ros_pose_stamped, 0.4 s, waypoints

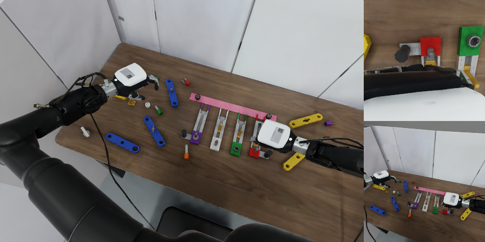R 416 -105 42, 1 0 -100, 5 100 0, 0, tips -41 149 161, -40 161 160, -39 122 101, -55 121 97, -76 122 92. L 447 353 134, 13 -34 -93, 73 -60 32, 47, tips 31 123 178, 29 188 176, 27 120 107, 46 120 106, 67 124 106. Camera 56 99 807, 42 13 -90, 31 -95 0
right_pose: {position: {x: 0.4155, y: -0.1046, z: 0.0420}, orientation: {x: 0.024, y: 1.000, z: -0.002, w: 0.007}}
right_gripper: {position: 0.0000}
right_thumb: {thumb_x: -0.0413, thumb_y: 0.1489, thumb_z: 0.1614}
right_index: {index_x: -0.0397, index_y: 0.1614, index_z: 0.1596}
right_middle: {middle_x: -0.0392, middle_y: 0.1219, middle_z: 0.1005}
right_ring: {ring_x: -0.0553, ring_y: 0.1214, ring_z: 0.0965}
right_little: {little_x: -0.0760, little_y: 0.1216, little_z: 0.0916}
left_pose: {position: {x: 0.4467, y: 0.3530, z: 0.1341}, orientation: {x: 0.894, y: 0.407, z: -0.014, w: 0.185}}
left_gripper: {position: 0.0475}
left_thumb: {thumb_x: 0.0307, thumb_y: 0.1233, thumb_z: 0.1783}
left_index: {index_x: 0.0288, index_y: 0.1878, index_z: 0.1757}
left_middle: {middle_x: 0.0274, middle_y: 0.1203, middle_z: 0.1069}
left_ring: {ring_x: 0.0462, ring_y: 0.1196, ring_z: 0.1063}
left_little: {little_x: 0.0665, little_y: 0.1240, little_z: 0.1057}

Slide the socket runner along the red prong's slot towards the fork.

right_pose: {position: {x: 0.4130, y: -0.0897, z: 0.0257}, orientation: {x: 0.024, y: 1.000, z: 0.000, w: -0.001}}
right_thumb: {thumb_x: -0.0413, thumb_y: 0.1488, thumb_z: 0.1615}
right_index: {index_x: -0.0397, index_y: 0.1612, index_z: 0.1595}
left_pose: {position: {x: 0.4469, y: 0.3557, z: 0.1346}, orientation: {x: 0.894, y: 0.409, z: -0.013, w: 0.183}}
left_gripper: {position: 0.0451}
left_index: {index_x: 0.0288, index_y: 0.1882, index_z: 0.1757}
